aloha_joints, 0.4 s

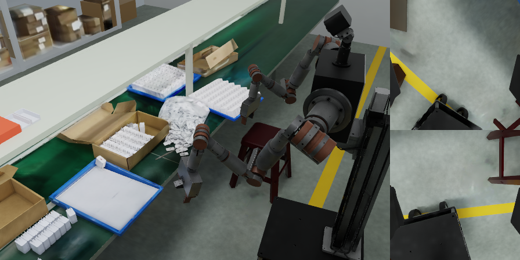R joints -74 77 78 -119 14 125 46, 488 -282 158, 12 -6 -99, -27 -96 3, 72. L joints -114 -107 73 -118 25 120 -26, 572 455 209, 24 2 -97, 64 -75 15, 72. Torso joints 581. Base. Camera 124 1467 1286, 30 -77 -56, -93 -37 0
[-1.988, -1.867, 1.278, -2.060, 0.429, 2.094, -0.456, 1.00, -1.299, 1.343, 1.365, -2.070, 0.249, 2.183, 0.796, 1.00, 0.581, 0.000, 0.000, 0.000]

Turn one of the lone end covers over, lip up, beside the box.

[-1.988, -1.867, 1.278, -2.060, 0.429, 2.094, -0.456, 1.00, -1.406, 1.576, 1.312, -1.950, 0.034, 2.074, 1.156, 1.00, 0.581, 0.000, 0.000, 0.000]
